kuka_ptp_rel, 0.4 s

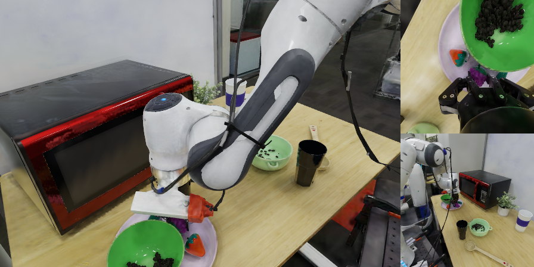R joints 10 39 16 -106 -20 143 101, 570 273 22, -1 -1 -100, 90 44 -1, 44. Camera 270 579 565, 50 -68 -54, -81 -58 -2

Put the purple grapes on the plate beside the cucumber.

PTP_REL {A1 -0.01, A2 -0.15, A3 0.03, A4 -0.09, A5 0.08, A6 -0.02, A7 -0.02}
GRIP(20.4)
